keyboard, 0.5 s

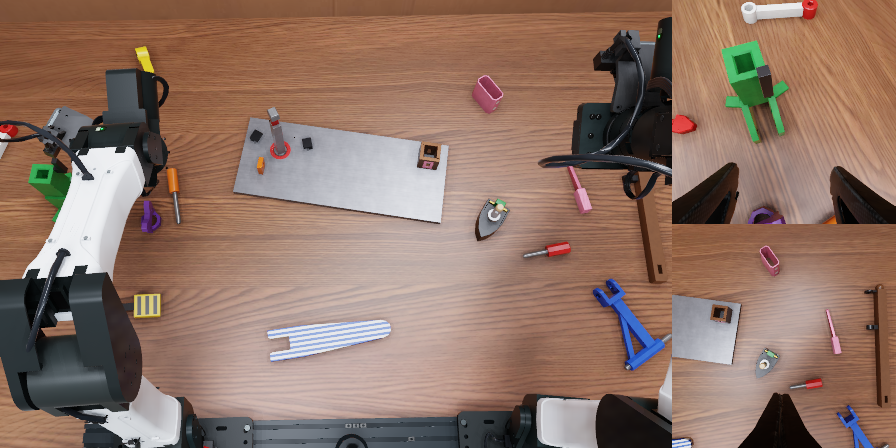R 300 593 313, 0 88 47, 100 1 -2, 0. L -347 774 358, -61 75 25, 36 -2 93, 51. Camera 912, 0 95 33, 100 0 0

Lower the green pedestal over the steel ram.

L> a13 f1 s4 k2 q8
